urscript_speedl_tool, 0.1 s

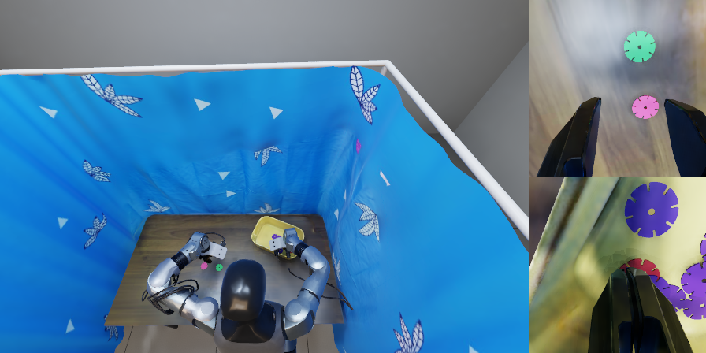R 94 1049 398, -1 100 -1, -10 1 100, 0. L -255 979 344, 10 99 -4, -27 -1 -96, 40. Camera 1075, -1 77 64, 100 2 0

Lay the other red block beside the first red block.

speedl(in_tool([-0.004, -0.004, 0.026, 0.00, 0.00, 0.00]), a=5) # right
rq_move(255) # right
speedl(in_tool([0.000, 0.000, 0.000, 0.00, 0.00, 0.00]), a=5) # left
rq_move(130) # left
